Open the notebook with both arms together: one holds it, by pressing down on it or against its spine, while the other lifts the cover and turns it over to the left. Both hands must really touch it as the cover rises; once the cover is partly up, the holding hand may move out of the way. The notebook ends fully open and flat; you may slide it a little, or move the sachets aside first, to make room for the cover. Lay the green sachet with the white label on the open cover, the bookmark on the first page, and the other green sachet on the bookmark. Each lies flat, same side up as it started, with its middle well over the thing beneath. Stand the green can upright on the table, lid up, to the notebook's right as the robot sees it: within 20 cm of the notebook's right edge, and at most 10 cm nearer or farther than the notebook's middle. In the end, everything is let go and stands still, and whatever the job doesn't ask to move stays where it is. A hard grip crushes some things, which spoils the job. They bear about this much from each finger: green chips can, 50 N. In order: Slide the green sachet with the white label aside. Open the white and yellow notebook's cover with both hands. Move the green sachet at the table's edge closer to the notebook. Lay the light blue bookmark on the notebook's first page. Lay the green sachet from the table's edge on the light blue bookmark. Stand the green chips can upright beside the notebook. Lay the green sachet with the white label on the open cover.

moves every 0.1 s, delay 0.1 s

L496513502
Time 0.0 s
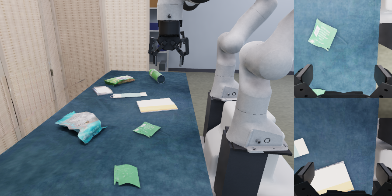C522 R537544562502600500599498487085e653459545 L519543435500600501599500487085e636459420

L492526504501500500500
L489540507502500499500
L487552509503500498500
L487558510503500496500
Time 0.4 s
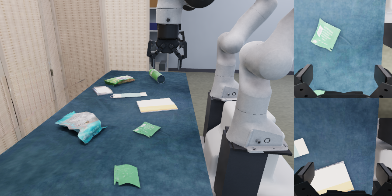C522 R537544562502600500599498487085e653459545 L517549436498600501599502487085e633458421

L490547510503500496500
L489545510504500496500
L488545511504500497500
L486549511505501498500
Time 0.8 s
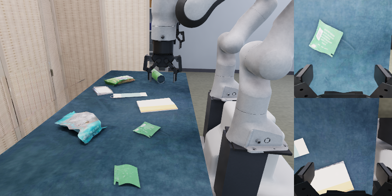C522 R537544562502600500599498487085e653459545 L513562438500600503599501488085e623454422

L490542509504501497500
L490545509504501497500
L489547509504501497500
L487551510504501498500
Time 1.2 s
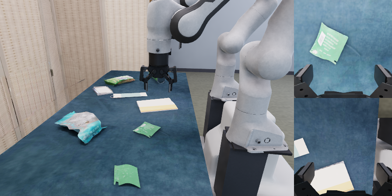C522 R537544562502600500599498487085e653459545 L509573440500600506599501487085e611452423

L491544508504500497500
L491546508503500497500
L489547508503500497500
L487548509504501498500
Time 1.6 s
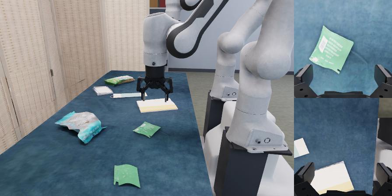C522 R537544562502600500599498487085e653459545 L507585442501600508599500487085e599451425

L488542508503501497500
L487540506502501497500
L487535506502500498500
L487532505
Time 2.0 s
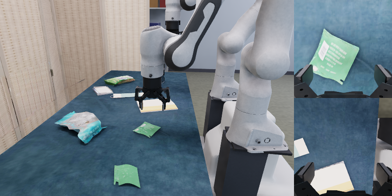C522 R537544562502600500599498487085e653459545 L504595444502599511599500487085e587452427

L489528505
L491525504
L493521504501501498500
L493519503
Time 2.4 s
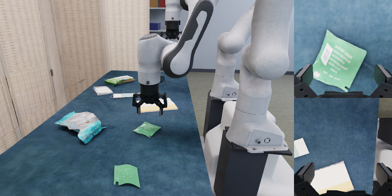C522 R537544562502600500599498487085e653459545 L502601445502599511599499487085e579454429

L494517503
L494517503
L494518504502500499500
L495516504
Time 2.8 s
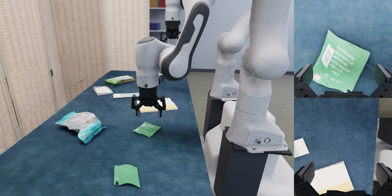C522 R537544562502600500599498487085e653459545 L501603445503599512599499487085e576455430

L496513503
L497511503
L497509503
L498508503
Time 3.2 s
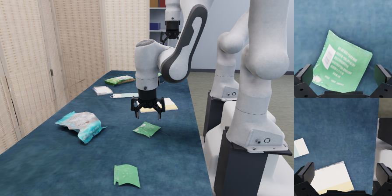C522 R537544562502600500599498487085e653459545 L501605445503599513599498487085e574456431

L498507503
L498508503
L498508503
L498508503
L498508503
L498508503
L498507503
L498506502
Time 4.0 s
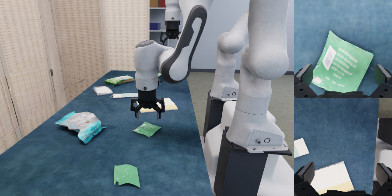C522 R537544562502600500599498487085e653459545 L501606445503599513599498487085e573456431

L499503501
hold
hold
hold
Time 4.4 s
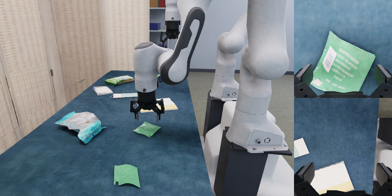C522 R537544562502600500599498487085e653459545 L500607445504599513599498487085e571457431

hold
L500499501500500500484
L500500501500500500484
L500500501500500500471
L500501501500500500485
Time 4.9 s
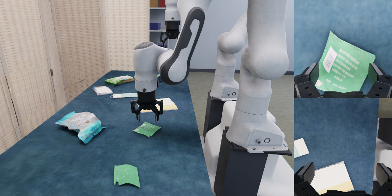C522 R537544562502600500599498487085e653459545 L500607446504599513599498487068e571457431

L500501500500500500471
L500502500500500500484
L500503500500500500471
L500504500500500500485
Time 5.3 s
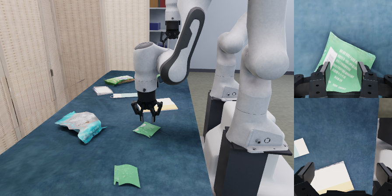C522 R537544562502600500599498487085e653459545 L500607446504599513599498487037e571457432

L500507500500500500471
L500510500499500500484
L500509500499500500486
L500510500499500500492
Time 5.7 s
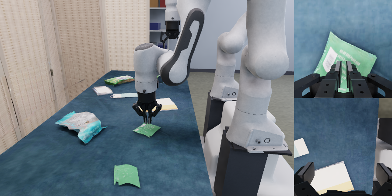C522 R537544562502600500599498487085e653459545 L500609446503599513599498487008e570457432

L500510501500500500492
L499508501500500500493
L499509500
L499510500
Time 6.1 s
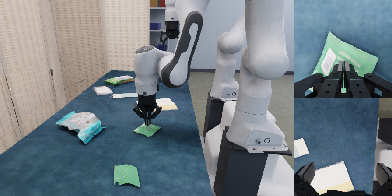C522 R537544562502600500599498487085e653459545 L501611446503599513599498487002e568458433

L499508500
L499506500
L499503499
L499502499
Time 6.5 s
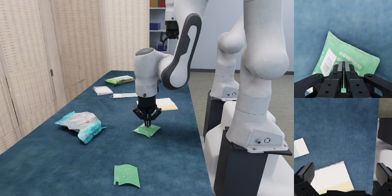C522 R537544562502600500599498487085e653459545 L500612446503599513599499487002e566459433

L499502499
L499502499
L500502499
L500502499
L500502499
L500502499
L500502499
L500502499
L500502499
L499502495
L498503491
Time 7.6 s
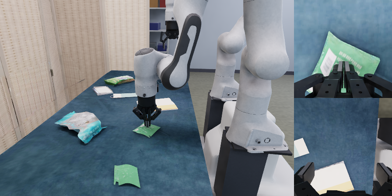C522 R537544562502600500599498487085e653459545 L500612446503599513599499487002e566459433

L496503485
L495503480
L494504474
L495504472
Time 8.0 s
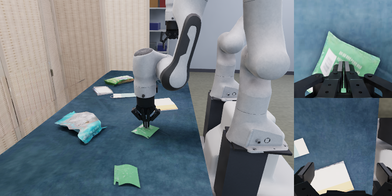C522 R537544562502600500599498487085e653459545 L498612443502599513599500486002e565459432

L497504477
L499503479
L500503481
L501502482
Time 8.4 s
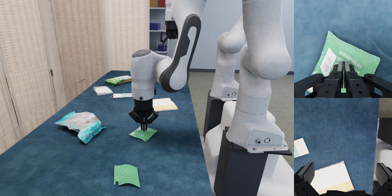C522 R537544562502600500599498487085e653459545 L496613438502599513599500487002e564460431

L501502483
L502502484
L502502484
L502501484
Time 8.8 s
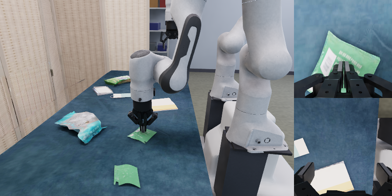C522 R537544562502600500599498487085e653459545 L495613435501599513599500487002e563460430

L501501483
L502501486
L503501489
L504501492
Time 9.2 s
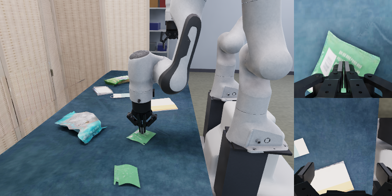C522 R537544562502600500599498487085e653459545 L494613433501599514599500487002e563460429

L504501493
L504501494
L504501495
L504501496
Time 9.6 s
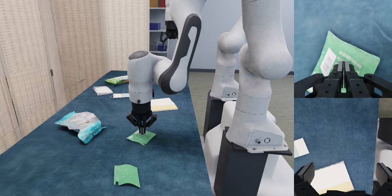C522 R537544562502600500599498487085e653459545 L495613432502599514599500487002e563460429

L504501497
L504501498
L503501498
L503501499
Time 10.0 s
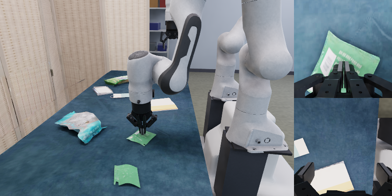C522 R537544562502600500599498487085e653459545 L495613431503599514599499487002e563460429

L503501499
R495510495501498500493 L503495499
R490520490501497500493 L503489499
R485532483502495500481 L502481500
R482542478503493499487 L502473501
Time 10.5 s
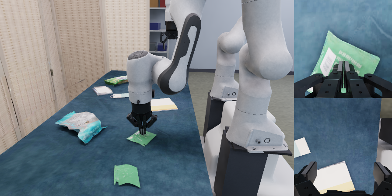C522 R535546560500600501599500489077e651458545 L495612430504599513599498485002e563460428

R481546477503493499488 L502467503
R480548476503493499486 L504467512502497502514
R479547477503494499487 L506470520504496503506
R479547477503495499488 L509475525505495503505
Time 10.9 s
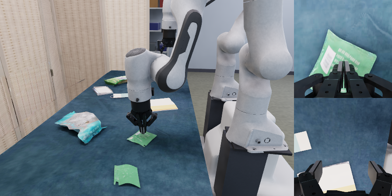C522 R529558554499600504600501497052e642455546 L495609430506599513599496485013e566459428

R479547477503495498487 L514480533507493503507
R480547478503494498487 L518482540508491503513
R480547478503494499488 L521482544509491503511
R479546479504494499486 L521481544510491504513
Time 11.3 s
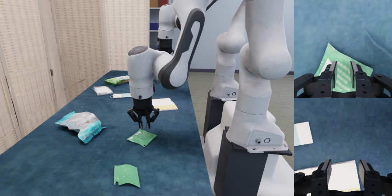C522 R524570547499600506600501504040e629452546 L498608437506598519600496491020e568458429

R478546479505494499487 L521480543510491505513
R477545479505494499488 L520480541509492505513
R475545478504494499487 L520481539509492505540
R474546477504493499487 L520481539509492506540
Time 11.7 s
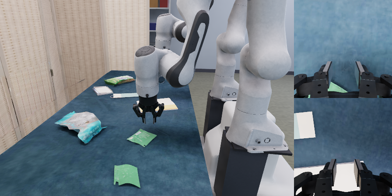C522 R519582541497600510599502510025e614451546 L503608449504596528600496499035e571457431

R474546478503493499488 L520481538509492506540
R474547477503494499487 L520482538508492506538
R474547476503494499487 L521481537508492505526
R475547476503494499488 L520481537508492505514
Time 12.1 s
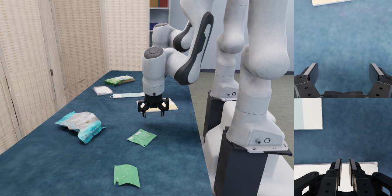C522 R513594535496599513598501518001e599454546 L508607460500593537600497506083e573456433

R481536481502496499500 L521481538509491505500
R486524488 L521482536508491505500
R491513495 L520482533507492505500
R493505499 L515483522505494505500
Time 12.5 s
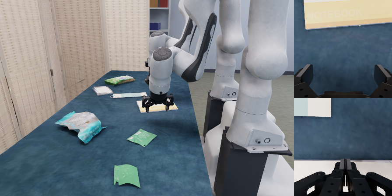C522 R509602530498599513598499521002e587457545 L513606471497590544599497513085e575456435

R495501501 L513483518504495505500
R496501501 L511483514504495505500
R497502501 L511483514504495504500
R498502501 L511484513503496504500
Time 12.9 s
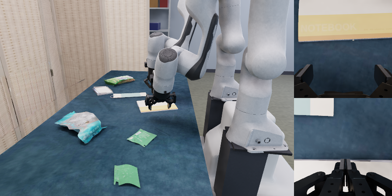C522 R508602530497599513598500521002e586458545 L515606477494588548599497517085e576455437

R498502501 L510484512503496504500
R498502501 L510484511503496504500
R498502501 L509484510503496504500
R498502501 L509484509503496504500
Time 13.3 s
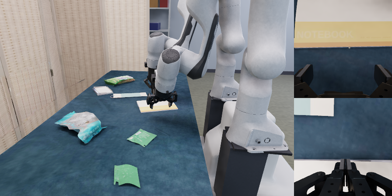C522 R508602530497599514598500521002e586458546 L517606480493586550598497519085e577455438

R498502501 L509484508502497504500
R498502501 L508484506502498504500
R499502500 L507484503501498504500
R499503500 L506484502501498504500
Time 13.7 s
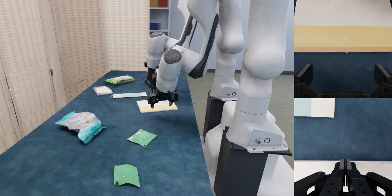C522 R508602530497599514598500521002e586458546 L517606482492586551598497520085e577455438

R499503499 L505484501501498504500
R499502499 L506484501501498504500
R499502499 L506484501501498504500
L506484501501498504500
L506484501501498504500
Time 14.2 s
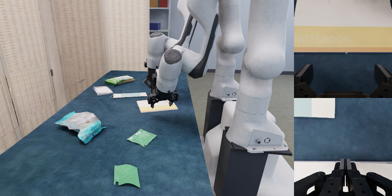C522 R508602530497599515598500521002e586458546 L517606482492586551598497521085e577455438

L506484501501498504500
L506484501500498504500
L506484501500499504500
L506484501500499504500
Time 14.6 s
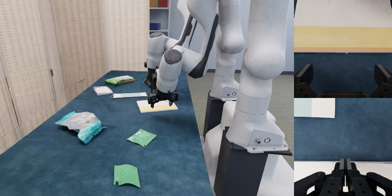C522 R508602530497599515598500521002e586458546 L517606482492586551598497521085e577455438

L505484500500498504500
L505484500500498504500
L505484500500498504500
L505484500500498504500
L505484500500498504500
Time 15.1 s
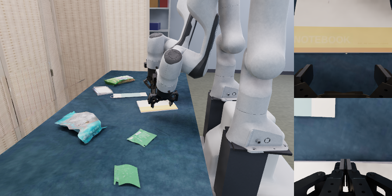C522 R508603530497599514598500521002e585458545 L518606482492586551598497521085e578455438

L505485500501499504500
L502486501501499504500
L499488501501500503500
L496491501
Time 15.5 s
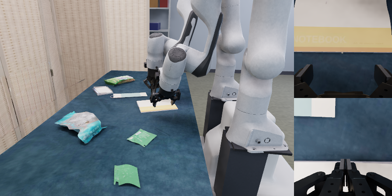C522 R508603530497599514598500521002e585458545 L520604482490586551598499522085e581454437

L495493501
L495494502
L495494502
L495494502
R500504503502500501499 L494497503503500502483
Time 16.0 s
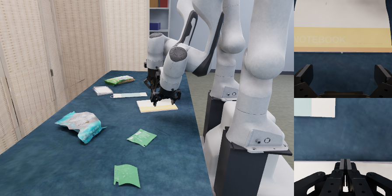C522 R508603530497599514598500521002e585458545 L520603482489586551598499522085e581454437

R499509505504500501499 L494500504504500503483
R498514507505500501499 L494504505506500503468
R498518507505500501499 L494507505507500502483
R497518505505500501499 L493511505507500501468
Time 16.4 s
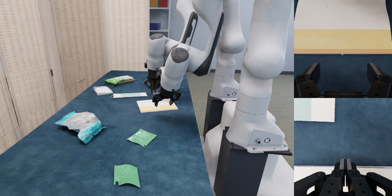C522 R508605532495598520598500521002e584459545 L520603483487583553598501522052e581454437

R496516504504500501499 L492514503507500501482
R496512501 L491517503507499501468
R496509500 L490519503507499501482
R497507499 L489520503507499501468
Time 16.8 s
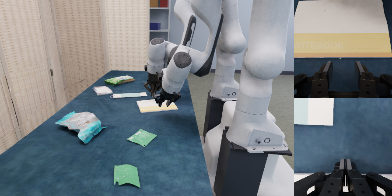C522 R507609533495597523598500521002e580461545 L521605484485580558598502522018e579455437

R497506500 L487520504507499501482
R498506499 L485519506506499500485
R498506499 L483518508504499500500
R498506498 L483517509
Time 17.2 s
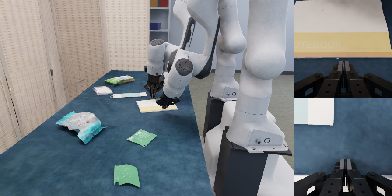C522 R507610533495597523598500521002e579461544 L522608485485577562598502522002e575456438

R498506498 L483516510
R498505498 L484515509
R498505499 L486515510
R498505499 L487515511
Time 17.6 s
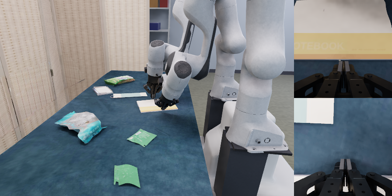C522 R507611533495597523598500521002e578462544 L520610486484577562597502522002e571457439

R498505499 L488514510
R498504499 L489512509
R498503499 L489511508
R498502499 L489510507
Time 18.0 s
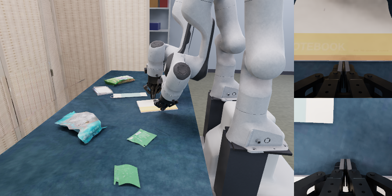C522 R507612533495597523598500521002e577462544 L520611487484577562597502522002e570458440

R498502499 L490509507
R499502499 L490509507
L490509507
L490509507
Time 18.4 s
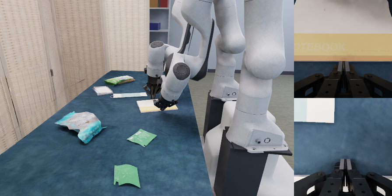C522 R507612533494597523598501521002e577463544 L519611487484577562597502522002e569458440

L490509507
L491509507
L492509505
L495508503
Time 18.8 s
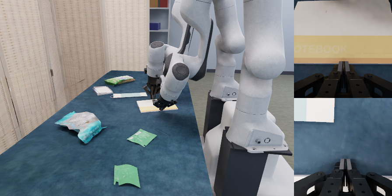C522 R507612533494597523598501521002e577463544 L518612488484576563597502522002e568459440

L497506501
L497504500
L497503500
L497502500
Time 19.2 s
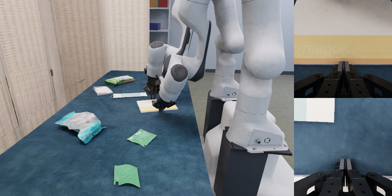C522 R507612533494597523598501521002e577463544 L518613489485576563597501522002e566460441

L497502500
L498502500
L498502500
L498502499
L498502499
L498502499
L498502499
L498502499
L498502499
L498502499
L498501499
L498500499
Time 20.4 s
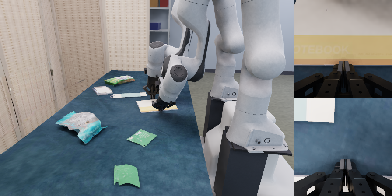C522 R507612533494597523598501521002e577463544 L517613489485576563598501522002e566460441

L498500499
L499499499
L499499498
L499499498
R501499497 L499500500
R501499493 L498500502
R502499489 L498500504
R503499486 L498500506
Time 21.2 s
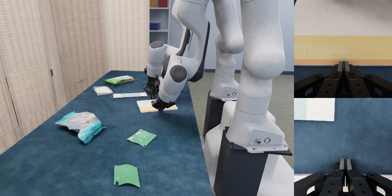C522 R507612531494597523598501521002e577463544 L517613489484576563597501522002e565460441

R503499489 L499500505
R503499492 L500500504
R504495492 L500500505
R505490492 L500500505
R506485492 L500500504
R508479491 L500500505
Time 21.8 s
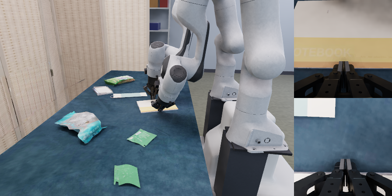C522 R507612531494597523598501521002e577462543 L517614490484576563597501523002e565461441

R510471489498500499499 L500500505
R512465487496500499499 L500500505
R514459483494499498499 L500500505
R516455480493499499499 L500500505
